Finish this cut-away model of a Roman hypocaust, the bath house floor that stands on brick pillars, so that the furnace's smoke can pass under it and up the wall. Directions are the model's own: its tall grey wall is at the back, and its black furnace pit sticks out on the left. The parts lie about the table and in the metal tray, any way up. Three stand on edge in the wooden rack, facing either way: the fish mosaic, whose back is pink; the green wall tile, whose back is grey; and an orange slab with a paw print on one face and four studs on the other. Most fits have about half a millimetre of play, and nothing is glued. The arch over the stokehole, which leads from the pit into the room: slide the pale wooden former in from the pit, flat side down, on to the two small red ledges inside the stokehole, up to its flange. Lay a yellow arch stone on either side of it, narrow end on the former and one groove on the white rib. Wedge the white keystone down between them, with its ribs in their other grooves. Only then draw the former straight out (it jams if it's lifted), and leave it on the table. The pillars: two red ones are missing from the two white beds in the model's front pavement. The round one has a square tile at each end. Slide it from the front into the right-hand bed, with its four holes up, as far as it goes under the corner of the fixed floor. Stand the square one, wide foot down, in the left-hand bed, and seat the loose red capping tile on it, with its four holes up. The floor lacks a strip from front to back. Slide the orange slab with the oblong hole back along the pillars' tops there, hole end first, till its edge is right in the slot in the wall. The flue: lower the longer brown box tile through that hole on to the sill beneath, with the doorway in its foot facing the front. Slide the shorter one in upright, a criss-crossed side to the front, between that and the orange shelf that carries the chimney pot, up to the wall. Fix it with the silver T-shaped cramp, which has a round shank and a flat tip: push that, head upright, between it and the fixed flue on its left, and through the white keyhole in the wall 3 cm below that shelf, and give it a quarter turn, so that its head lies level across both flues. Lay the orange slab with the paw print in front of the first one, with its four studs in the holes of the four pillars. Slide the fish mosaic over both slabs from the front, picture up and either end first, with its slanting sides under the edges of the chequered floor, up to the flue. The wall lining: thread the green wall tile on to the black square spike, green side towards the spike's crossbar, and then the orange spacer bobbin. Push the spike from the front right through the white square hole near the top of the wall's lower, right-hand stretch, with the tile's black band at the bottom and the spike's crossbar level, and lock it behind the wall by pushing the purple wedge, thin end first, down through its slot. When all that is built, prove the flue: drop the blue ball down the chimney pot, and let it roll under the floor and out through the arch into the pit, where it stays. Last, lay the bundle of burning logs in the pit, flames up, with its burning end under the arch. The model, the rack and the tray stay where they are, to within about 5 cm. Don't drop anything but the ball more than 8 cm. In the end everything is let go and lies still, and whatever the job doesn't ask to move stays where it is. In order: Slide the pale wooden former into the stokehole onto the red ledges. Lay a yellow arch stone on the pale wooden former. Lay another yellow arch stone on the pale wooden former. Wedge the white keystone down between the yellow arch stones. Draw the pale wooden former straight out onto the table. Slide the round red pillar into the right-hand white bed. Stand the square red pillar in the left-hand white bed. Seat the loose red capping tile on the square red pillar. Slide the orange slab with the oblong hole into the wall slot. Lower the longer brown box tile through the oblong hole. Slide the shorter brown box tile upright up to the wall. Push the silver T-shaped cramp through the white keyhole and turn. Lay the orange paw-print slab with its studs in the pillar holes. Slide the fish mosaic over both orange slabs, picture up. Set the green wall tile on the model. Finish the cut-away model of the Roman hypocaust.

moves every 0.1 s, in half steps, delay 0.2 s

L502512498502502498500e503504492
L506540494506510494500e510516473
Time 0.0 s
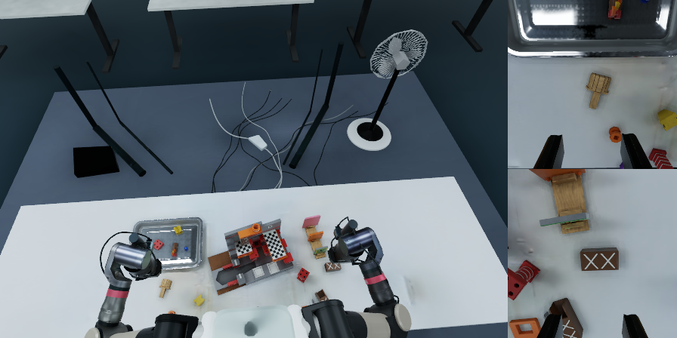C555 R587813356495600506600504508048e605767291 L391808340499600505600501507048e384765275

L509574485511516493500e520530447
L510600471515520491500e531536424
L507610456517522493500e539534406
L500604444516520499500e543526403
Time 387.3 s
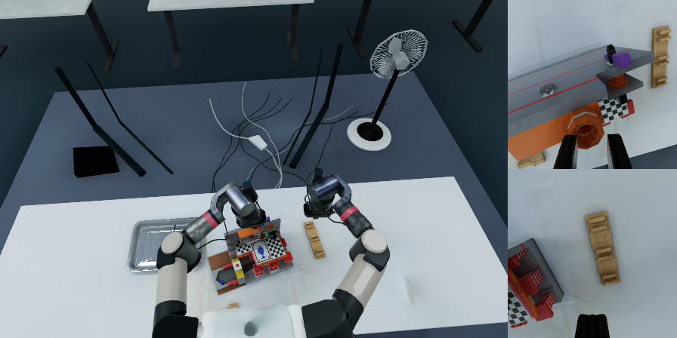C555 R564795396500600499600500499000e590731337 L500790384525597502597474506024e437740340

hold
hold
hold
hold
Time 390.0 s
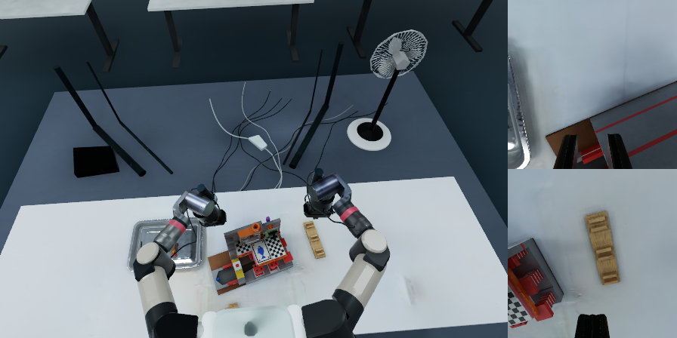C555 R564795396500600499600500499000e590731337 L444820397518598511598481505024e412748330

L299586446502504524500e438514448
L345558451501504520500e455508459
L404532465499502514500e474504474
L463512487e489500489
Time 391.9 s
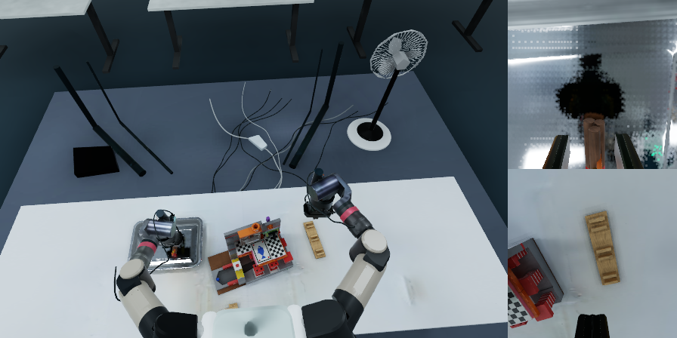C555 R564795396500600499600500499000e590731337 L399845387499599513600501502038e401755320

L502518502
L502518502
L504520502
L504518504
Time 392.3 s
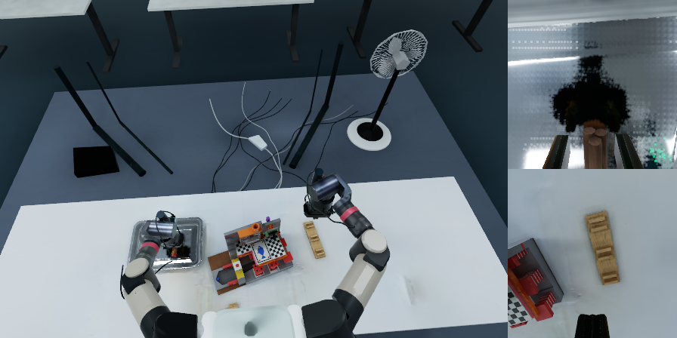C555 R564795396500600499600500499000e590731337 L399848387499599513600501502038e404757322

L504510502500498498462
L504502502502498498462
L504500500502500498476
L500500498500500500479
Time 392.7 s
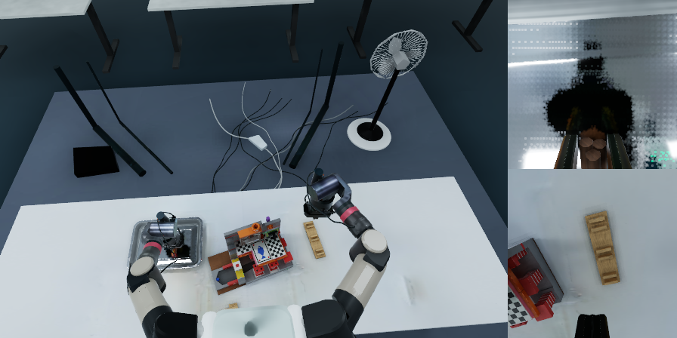C555 R564795396500600499600500499000e590731337 L399851388500599514600500502021e407758323

L500500498498500500479
L500500500498500500479
L504492502
L502484500
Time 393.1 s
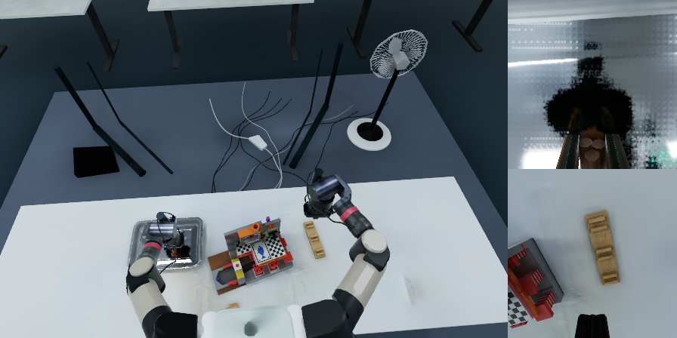C555 R564795396500600499600500499000e590731337 L399851388500599513600500502021e406758322

L498480498
L496482496
L496482498
L496482498
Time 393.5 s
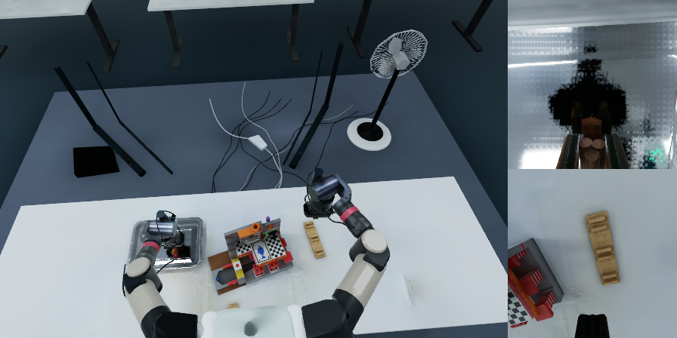C555 R564795396500600499600500499000e590731337 L400847388500599513600499502021e404756322

L496482498
L498486498
L496494498
hold
